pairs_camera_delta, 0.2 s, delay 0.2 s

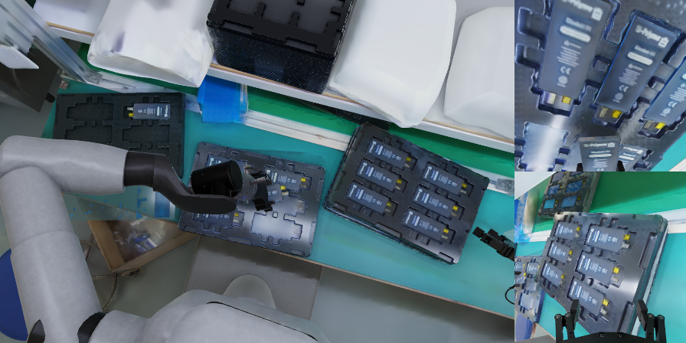R 515 141 865, -49 -49 72, 77 15 62, 71. L 25 53 947, 37 14 92, -16 -96 21, 42. Camera 998, 0 -19 -98

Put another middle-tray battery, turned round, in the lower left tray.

R: position x=+0 y=+0 z=+0 | L: position x=-92 y=-45 z=+1 rotation rx=-5.1 ry=-13.3 rz=-47.7 grip=-12
